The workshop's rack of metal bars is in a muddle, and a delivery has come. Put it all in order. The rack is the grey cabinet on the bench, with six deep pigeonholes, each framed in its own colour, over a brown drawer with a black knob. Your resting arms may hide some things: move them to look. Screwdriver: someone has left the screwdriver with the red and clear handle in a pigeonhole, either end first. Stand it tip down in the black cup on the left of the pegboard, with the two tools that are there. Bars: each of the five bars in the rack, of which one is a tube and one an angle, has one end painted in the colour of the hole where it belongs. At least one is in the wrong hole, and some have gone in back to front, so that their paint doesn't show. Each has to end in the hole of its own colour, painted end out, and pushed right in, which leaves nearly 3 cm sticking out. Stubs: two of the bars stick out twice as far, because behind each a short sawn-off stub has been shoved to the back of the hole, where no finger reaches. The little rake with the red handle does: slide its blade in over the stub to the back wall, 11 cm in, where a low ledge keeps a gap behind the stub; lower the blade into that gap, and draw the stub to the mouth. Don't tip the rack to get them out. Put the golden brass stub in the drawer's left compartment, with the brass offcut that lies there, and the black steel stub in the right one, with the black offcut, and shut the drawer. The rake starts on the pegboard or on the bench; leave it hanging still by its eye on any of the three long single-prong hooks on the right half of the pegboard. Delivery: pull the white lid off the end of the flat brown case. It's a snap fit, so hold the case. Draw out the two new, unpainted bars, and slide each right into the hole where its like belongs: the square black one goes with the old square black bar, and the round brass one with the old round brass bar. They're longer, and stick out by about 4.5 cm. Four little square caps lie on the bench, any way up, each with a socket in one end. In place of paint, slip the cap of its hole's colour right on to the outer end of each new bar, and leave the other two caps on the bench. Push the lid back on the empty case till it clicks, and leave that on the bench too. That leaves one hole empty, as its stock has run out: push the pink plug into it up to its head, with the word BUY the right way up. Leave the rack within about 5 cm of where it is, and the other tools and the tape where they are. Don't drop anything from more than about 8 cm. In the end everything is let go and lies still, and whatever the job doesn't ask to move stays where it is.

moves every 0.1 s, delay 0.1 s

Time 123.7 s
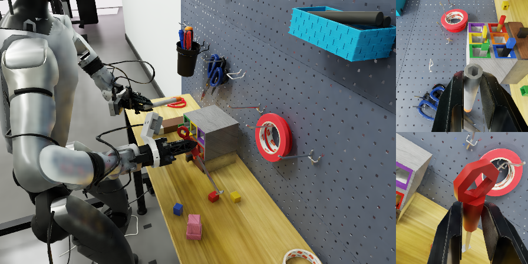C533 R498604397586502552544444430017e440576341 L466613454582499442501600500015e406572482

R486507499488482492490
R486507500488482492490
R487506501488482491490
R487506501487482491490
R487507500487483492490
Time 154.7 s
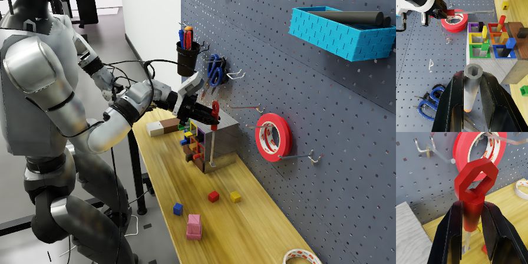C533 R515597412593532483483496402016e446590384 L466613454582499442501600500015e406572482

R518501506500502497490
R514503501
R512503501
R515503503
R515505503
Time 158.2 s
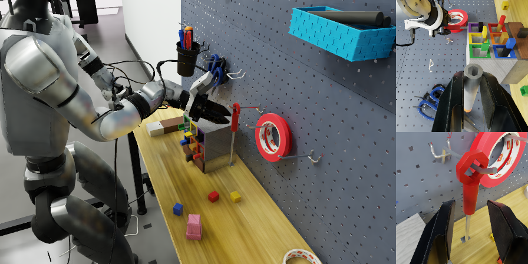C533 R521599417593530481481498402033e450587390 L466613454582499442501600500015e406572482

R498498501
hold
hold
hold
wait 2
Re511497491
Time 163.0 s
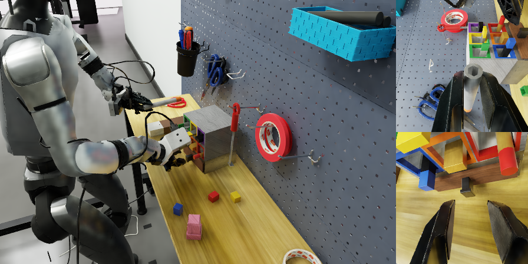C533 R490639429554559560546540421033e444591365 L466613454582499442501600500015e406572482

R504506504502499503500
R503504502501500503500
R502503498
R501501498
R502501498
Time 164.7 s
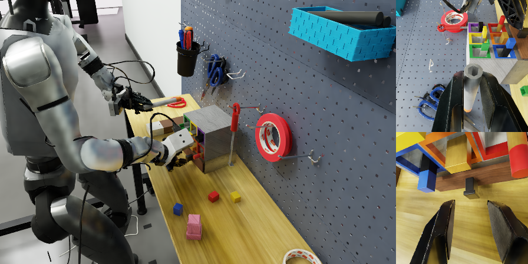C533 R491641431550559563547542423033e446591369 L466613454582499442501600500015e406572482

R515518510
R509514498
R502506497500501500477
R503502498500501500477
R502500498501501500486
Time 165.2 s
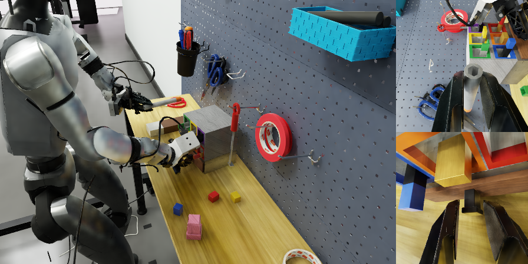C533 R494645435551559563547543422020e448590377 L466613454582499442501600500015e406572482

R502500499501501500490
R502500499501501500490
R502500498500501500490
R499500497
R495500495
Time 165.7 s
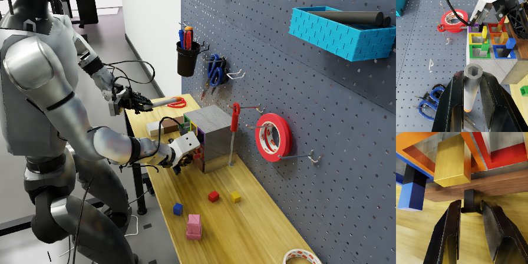C533 R494645435551559563547542422020e447590375 L466613454582499442501600500015e406572482

R484499489
R477499486
R476499487
R485499492
R488499494
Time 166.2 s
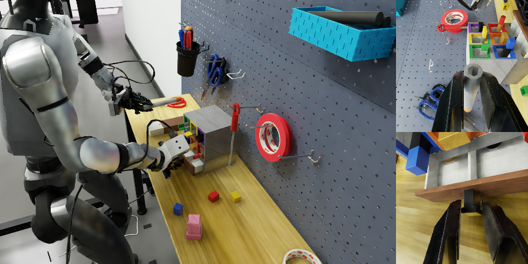C533 R486645430551559563547542422020e442592369 L466613454582499442501600500015e406572482

R488500493
R487499493
R489499494
R491499495
R492499495
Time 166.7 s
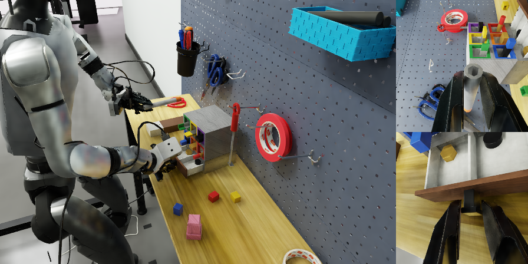C533 R482645427551559563547542422020e439592365 L466613454582499442501600500015e406572482

R492499496
R492499496
R493499496
R495499498
R498499499
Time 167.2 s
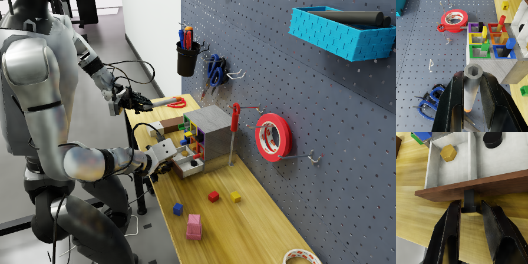C533 R479645426551559563547542422020e437592363 L466613454582499442501600500015e406572482

hold
hold
R499500500502501500515
R499500500502501500515
R499501498500500500511
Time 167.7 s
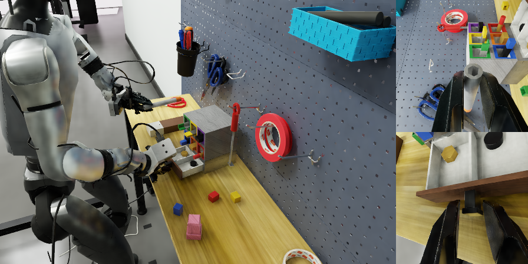C533 R479644426551558564547543423032e437592363 L466613454582499442501600500015e406572482

R498503497
R498503498
R498502498
R499502498
R492495490
R485488481
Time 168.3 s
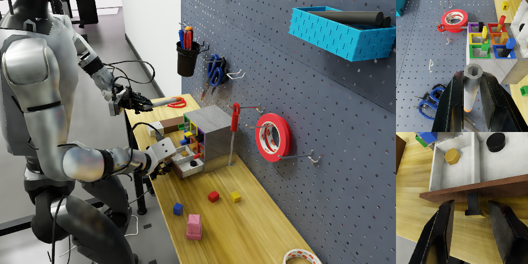C533 R479644425551558563547543423034e437592362 L466613454582499442501600500015e406572482

R489483489496501497500
R498482504492501492500
R507484511488501489500
R511485511486501488500
R516487511486501488500
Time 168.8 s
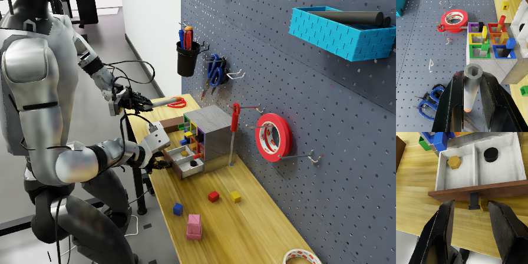C533 R479636425559559556550527418034e436591360 L466613454582499442501600500015e406572482

R518489509487501489500
R517493506489500492500
R514497503491501495500
R512499502492501496500
R511499502494501497500
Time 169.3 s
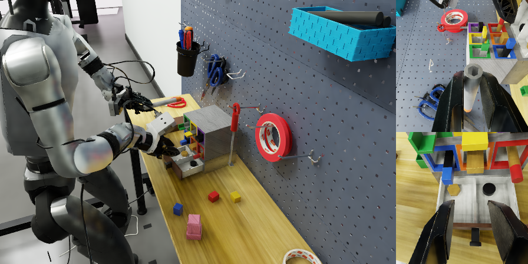C533 R486632430566557548553509416034e442592366 L466613454582499442501600500015e406572482

R510499501495501497500
R509500500496501498500
R509499500496501497500
R509499500496501497500
R509498501496501497500
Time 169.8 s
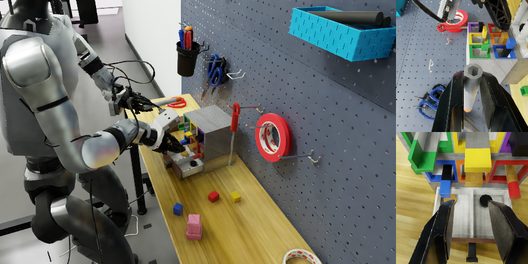C533 R490631431569556545554502416034e444591368 L466613454582499442501600500015e406572482

R507500500497501499500
R504501499
R502501497
R502500498
R503500498
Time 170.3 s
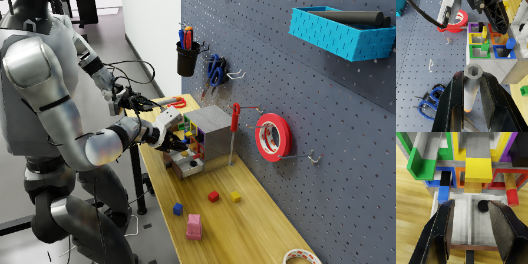C533 R491631432570557544554499416034e445591370 L466613454582499442501600500015e406572482

R503500498
R502500498
R502500498
R502500498
R502500498
R502500498
R502500498
R502500499
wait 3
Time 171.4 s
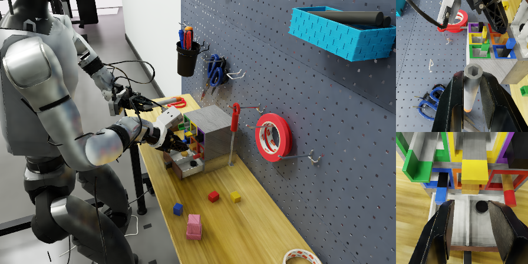C533 R491630431570557543553499415034e446591371 L466613454582499442501600500015e406572482

R509508505500502500500
R517515511500503500500
R517515509
R513511501
R505506498
R503501500
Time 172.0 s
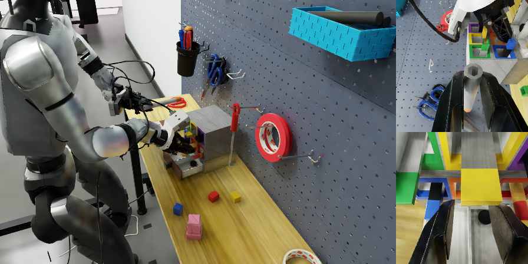C533 R496635434571558541550499413034e447591376 L466613454582499442501600500015e406572482

hold
hold
R501499501
R501498501500500499495
R500498501500500499495
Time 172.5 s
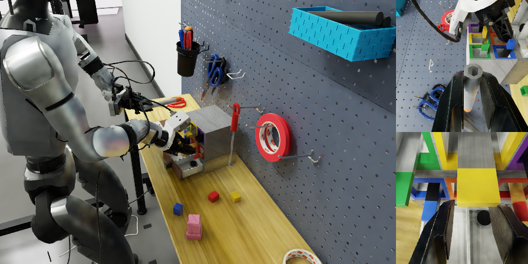C533 R497635434571557541550499413032e447590376 L466613454582499442501600500015e406572482

R500499501500500499468
R500499501500500499471
R500499501500500499481
R500499501500500499481
R500499501500500499480
R498498499
R496497498
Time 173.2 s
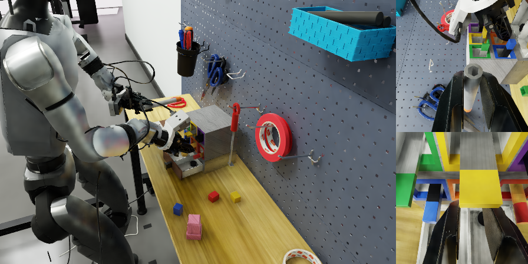C533 R497635434571557540550499413021e447591375 L466613454582499442501600500015e406572482

R484495493
R474495488499499501490
R469495490497498507490
R470495496494498512490
R470500503492498517490
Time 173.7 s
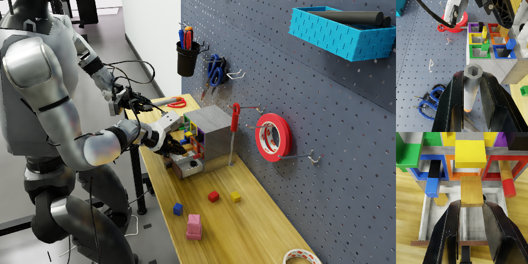C533 R488633430568562539550498414021e444591372 L466613454582499442501600500015e406572482

R471503504490499519490
R476503509489499520490
R482503510489499520490
R496505507489499520490
R506506502489500519490
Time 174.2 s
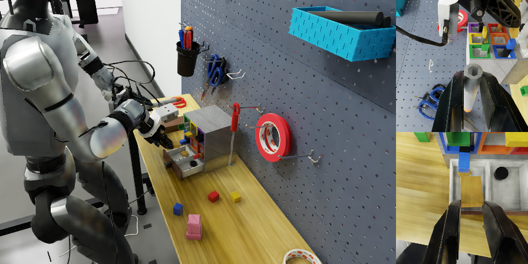C533 R481633434548583528551499414021e447590379 L466613454582499442501600500015e406572482

R507505499492500514490
R500510498495501509490
R500511499499501504490
R499511500
R500507501
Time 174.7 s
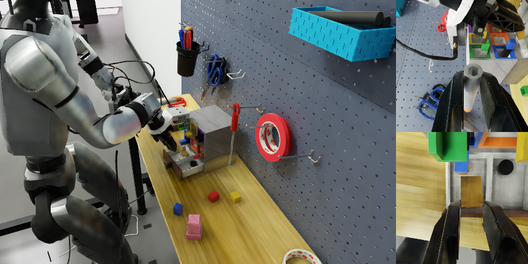C533 R482637434537590522551500414021e452587384 L466613454582499442501600500015e406572482

R501506500
R500507500
R500508501
R500508501
R500505501
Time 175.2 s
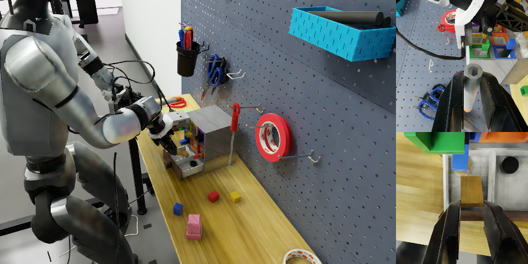C533 R482640433537591521550500414021e452587384 L466613454582499442501600500015e406572482

R500502501
R499500502
hold
R500500501500499499514
R500500501500499499508
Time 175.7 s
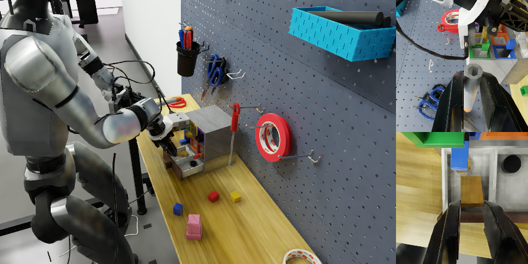C533 R482640433537590521551500414022e452587384 L466613454582499442501600500015e406572482

R499500502500499500505
hold
hold
hold
R496484499
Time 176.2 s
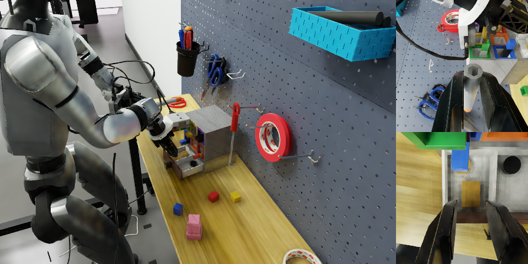C533 R482640434537590521551500414028e452587383 L466613454582499442501600500015e406572482

R493469497
R499467494505499494500
R508476490509499487500
R515482488512499482500
R516481492513498480500
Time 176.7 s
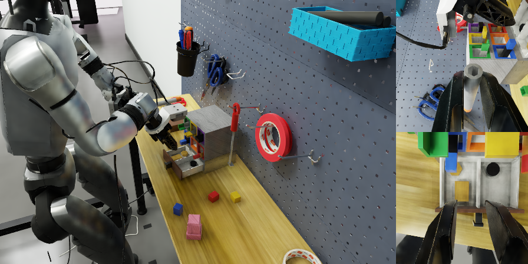C533 R484631430547584527551499414028e450589377 L466613454582499442501600500015e406572482

R516481493513498479500
R516481492513498479500
R516481492513498479504
R516480492514498480500
R516480490514498480500
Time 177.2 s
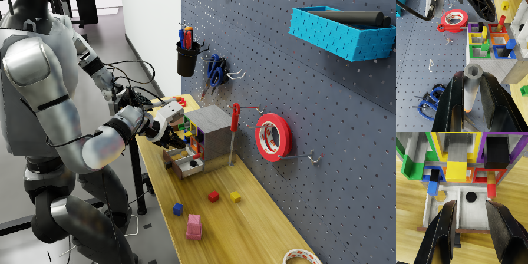C533 R491624425568560543554499416031e446589365 L466613454582499442501600500015e406572482

R517480490513498479500
R511485494509499486500
R505492497504500493500
R501498498
R500501497
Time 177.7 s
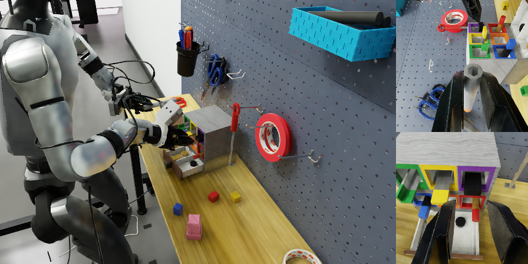C533 R496618424576542550555500416031e444589359 L466613454582499442501600500015e406572482

R500501497
R500501497
R500501497
R500501497
R500501497
R500501497
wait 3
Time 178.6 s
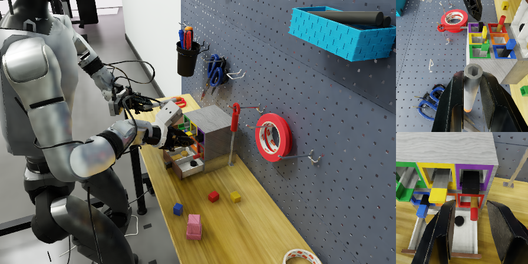C533 R496619423576542549555499416031e444589360 L466613454582499442501600500015e406572482

hold
R510505506500503499500
R520510512500505499500
R520511510499505499500
R514507504498503499500
R506503500
R504500501
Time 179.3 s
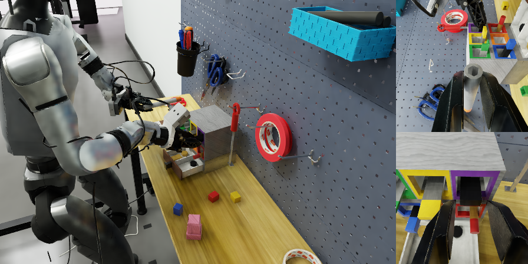C533 R501622426579542545551498414031e445590365 L466613454582499442501600500015e406572482

R502498501
R502498501
R502498502
R501498502
R501498501
R501498501501500500469
R501498502501499500469
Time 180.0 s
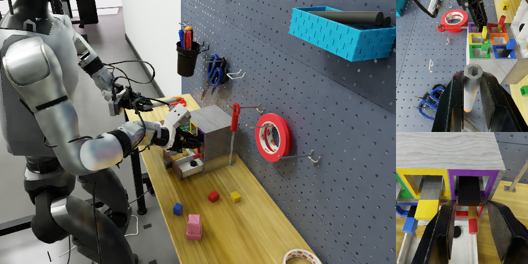C533 R501623426579542545551498414021e446590365 L466613454582499442501600500015e406572482

R501498502501500500480
R501498502501500500480
R502498501501500500480
R499497500
R497495499
R486494494
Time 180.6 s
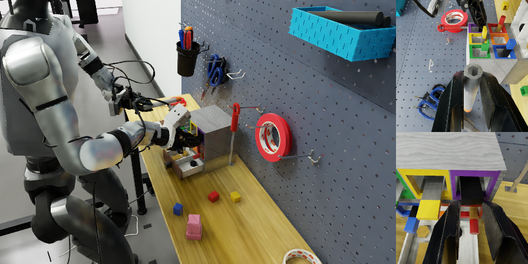C533 R501622426578541546551498414021e445590364 L466613454582499442501600500015e406572482

R477494489
R475500493496500507490
R479505501493499512490
R482512504491499518490
R484515503490500519490
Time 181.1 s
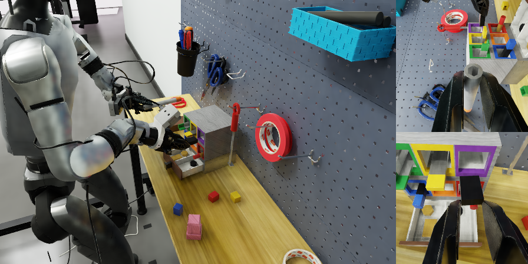C533 R492623422573553542551497414021e443590361 L466613454582499442501600500015e406572482

R486516503490500519490
R487518502489500519490
R491521500489500520490
R494522499489500519490
R497516499493500514490
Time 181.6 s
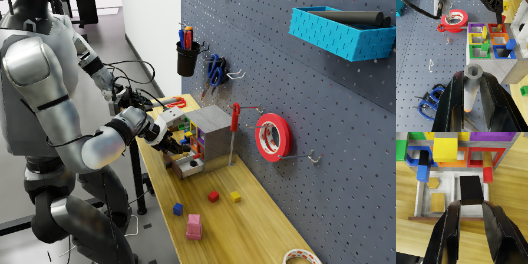C533 R488631423556577531551498414021e447590367 L466613454582499442501600500015e406572482

R498514499496500508490
R498511500499500503490
R499510502
R500505503
R499506502
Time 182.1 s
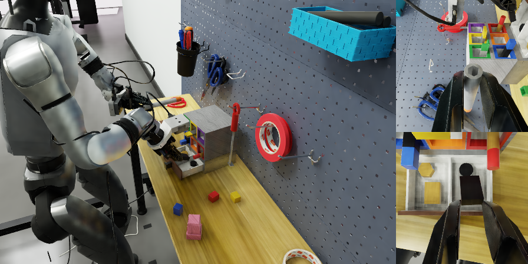C533 R488636422551581528550498414021e449589369 L466613454582499442501600500015e406572482

R498507502
R499509502
R499509502
R499506502
R499503502
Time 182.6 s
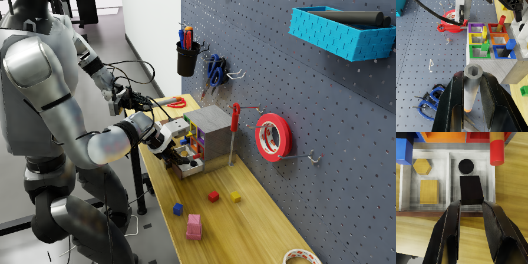C533 R488639422551581528550498414021e448590370 L466613454582499442501600500015e406572482

R498501503
R498500503
R498500502
R498500502
R498500502
R499500502
R499500503
R499500502
R499500502
R499500502
R499500502
R499500502
R499500502
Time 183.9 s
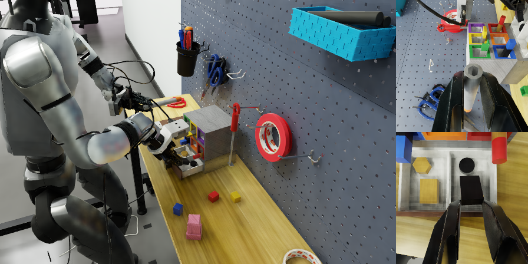C533 R487639422551581528551498414021e448590370 L466613454582499442501600500015e406572482

hold
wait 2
R500499501500500500514
R500499501500500500508
R501499501500500500505
hold
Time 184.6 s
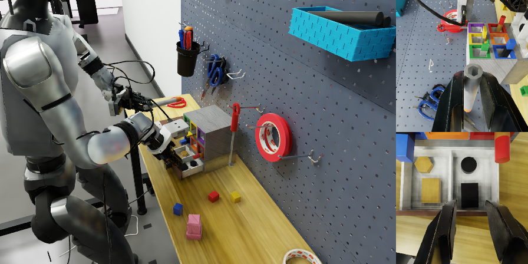C533 R487639422551581529551499414029e448590370 L466613454582499442501600500015e406572482

hold
hold
R495484497
R491469495
R480480498503492498488
R474501497504486496488
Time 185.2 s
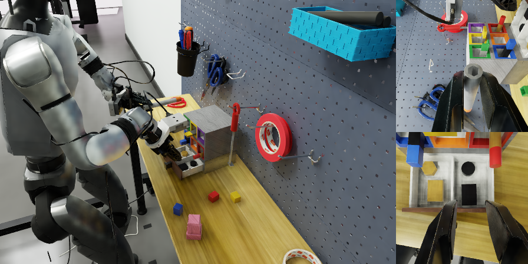C533 R485632422551580530552499415023e447590367 L466613454582499442501600500015e406572482

R480509499503488496493
R482509503505488495490
R483511502505489495491
R482512500504489495500
R488507501503492497500
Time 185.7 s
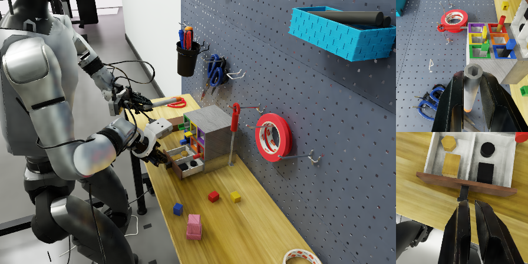C533 R476637421549575544567500426006e443589361 L466613454582499442501600500015e406572482

R492509500502493498494
R494511499501494498494
R495512498501494498500
R495511497501495498500
R496511497501495498500
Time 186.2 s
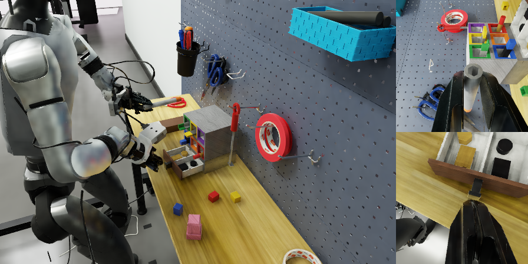C533 R474641422547572551574500432000e442589359 L466613454582499442501600500015e406572482

R495511497501495498500
R496511497501495498500
R496508497500497499500
R497505497
R497503497
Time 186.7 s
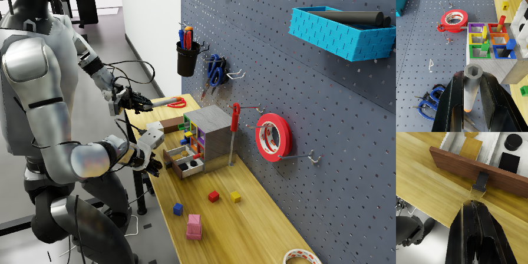C533 R473644422546570555577499437000e442589358 L466613454582499442501600500015e406572482

R497503497
R497503497
R498502498
R498502498
R498502498
R498502498
R498502498
R498502498
hold
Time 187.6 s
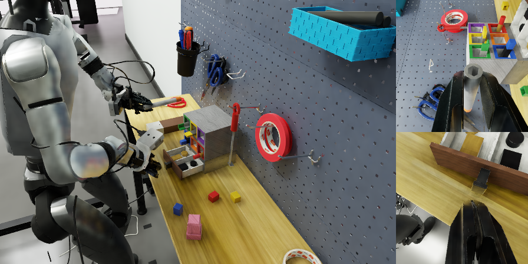C533 R473644421546570555577499437000e442589358 L466613454582499442501600500015e406572482

hold
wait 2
R507500504
R514500508
R526499513
R530499516
